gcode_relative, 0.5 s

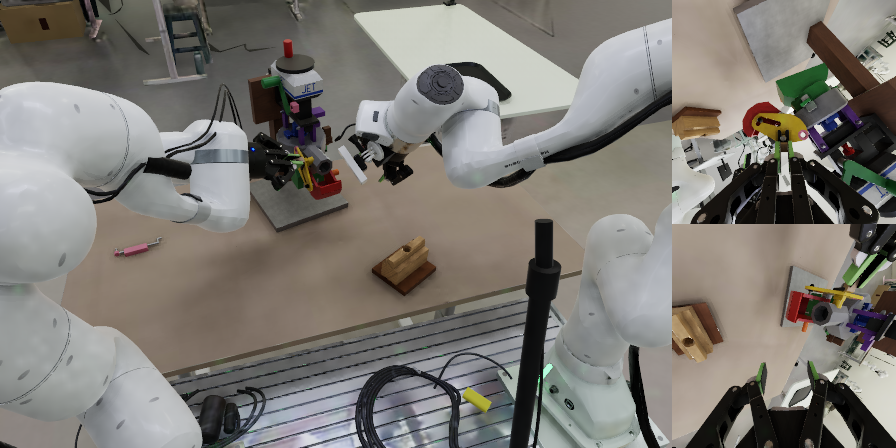R 423 -93 229, 59 7 -81, 73 39 56, 67. L 477 70 233, 42 -79 -44, 85 18 49, 14. Camera -397 231 834, 72 -21 -66, -28 -96 0

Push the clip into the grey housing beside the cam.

T2 G91 G1 X-0.5 Y-0.4 Z-0.5 A0.1 B0.5 C-0.1 S29.0
